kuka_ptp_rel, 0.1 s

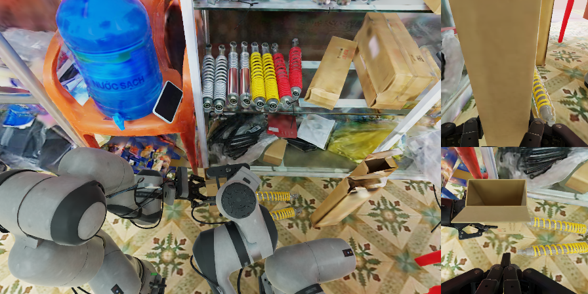R joints 10 -83 40 -162 33 105 14, 202 -67 360, 39 3 -92, 11 -99 2, 0. L joints -45 -5 26 -165 -105 124 159, 307 -5 173, 11 -91 -41, -99 -12 -1, 53. Camera -119 -43 1143, 56 0 -83, -1 -100 -1

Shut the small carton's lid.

R: PTP_REL {A1 -1.40, A2 2.25, A3 -0.32, A4 1.05, A5 -0.49, A6 1.54, A7 -0.69}
R: GRIP(0.2)
L: GRIP(12.3)
